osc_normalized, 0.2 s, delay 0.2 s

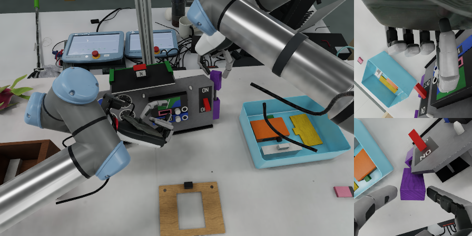R 759 -214 209, -20 -17 -96, 49 83 -25, 44, tips -6 73 238, -4 140 228, -24 81 150, -42 83 144, -64 89 139. L 647 -39 156, 75 -65 -14, -39 -26 -88, 32, tips 5 87 231, 2 141 223, 19 91 151, 38 92 152, 53 88 141. Camera 216 -44 794, 53 -4 -85, -6 -100 1

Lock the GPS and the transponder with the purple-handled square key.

[-0.005, 0.004, -0.009, 0.001, -0.005, 0.002, -0.07, 0.000, 0.000, 0.000, 0.000, 0.000, 0.000, 0.000, 0.000, 0.000, 0.000, 0.000, 0.000, 0.000, 0.000, 0.000, 0.000, 0.000, 0.000, 0.000, 0.000, 0.000, 0.16, 0.000, 0.000, 0.000, 0.000, 0.000, 0.000, 0.000, 0.000, 0.000, 0.000, 0.000, 0.000, 0.000, 0.000, 0.000]
